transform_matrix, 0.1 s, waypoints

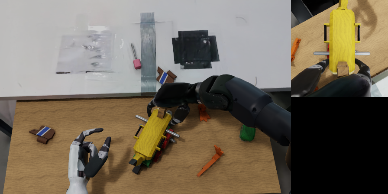R 449 -51 51, -33 14 -93, 42 91 -1, 56, tips 0 95 172, 1 167 187, -13 98 116, -31 103 119, -51 105 116. L 369 95 143, 65 -62 44, 71 70 -7, 23, tips 37 93 173, 37 135 184, 37 94 119, 53 96 115, 70 102 112. Camera 126 -17 905, 42 2 -91, 4 -100 0
right matrix: -0.846 0.418 -0.331 0.449 0.395 0.908 0.138 -0.051 0.359 -0.014 -0.933 0.051; gripper: 0.056; thumb: 0.000 0.095 0.172; index: 0.001 0.167 0.187; middle: -0.013 0.098 0.116; ring: -0.031 0.103 0.119; little: -0.051 0.105 0.116
left matrix: 0.259 0.714 0.650 0.369 -0.360 0.696 -0.621 0.095 -0.896 -0.073 0.437 0.143; gripper: 0.023; thumb: 0.037 0.093 0.173; index: 0.037 0.135 0.184; middle: 0.037 0.094 0.119; ring: 0.053 0.096 0.115; little: 0.070 0.102 0.112

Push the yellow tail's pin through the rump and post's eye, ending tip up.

right matrix: -0.849 0.415 -0.328 0.454 0.391 0.910 0.139 -0.052 0.356 -0.011 -0.934 0.050; gripper: 0.011; thumb: 0.000 0.093 0.172
left matrix: 0.258 0.707 0.659 0.369 -0.358 0.703 -0.614 0.094 -0.897 -0.077 0.435 0.144; gripper: 0.028; thumb: 0.037 0.095 0.173; index: 0.037 0.134 0.183; little: 0.070 0.102 0.111
